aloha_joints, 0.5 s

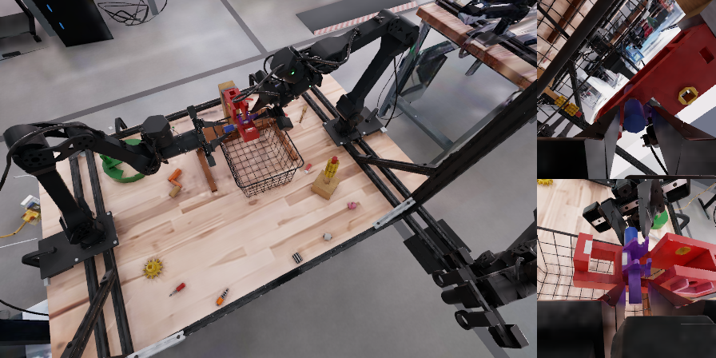R joints -1 67 54 -28 16 -13, 52 -114 215, 27 70 -66, 94 -4 34, 19. L joints 14 105 39 67 16 -135, 65 -19 189, -4 -100 0, 70 -3 72, 28. Camera -445 102 774, 44 -23 -87, -46 -89 1
[0.237, 1.837, 0.689, 1.162, 0.272, -2.349, 0.35, -0.010, 1.177, 0.934, -0.496, 0.272, -0.233, 0.23]

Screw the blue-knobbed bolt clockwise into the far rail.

[0.237, 1.838, 0.690, 1.162, 0.273, -2.349, 0.36, 0.034, 1.101, 0.963, -0.611, 0.305, -0.202, 0.23]
